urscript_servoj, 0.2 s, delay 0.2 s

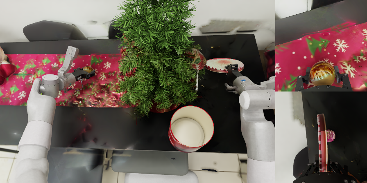R joints 13 16 0 -97 107 -1 -59, 571 -290 127, 77 2 -63, -63 -2 -77, 15. L joints -40 35 29 -47 -26 28 -30, 637 359 41, 68 -25 -69, -34 -94 1, 53. Camera 156 -2 856, 40 11 -91, 3 -99 -11
servoj([0.2184, 0.2711, -0.0025, -1.6984, 1.8610, -0.0093, -1.0261]) # right
rq_move(202) # right
servoj([-0.6906, 0.6123, 0.5101, -0.8193, -0.4470, 0.4972, -0.5182]) # left
rq_move(62) # left

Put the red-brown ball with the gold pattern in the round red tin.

servoj([0.1792, 0.3023, 0.0368, -1.7799, 1.8508, -0.0108, -0.9995]) # right
rq_move(255) # right
servoj([-0.6711, 0.7623, 0.5677, -1.1025, -0.4122, 0.6073, -0.6655]) # left
rq_move(99) # left
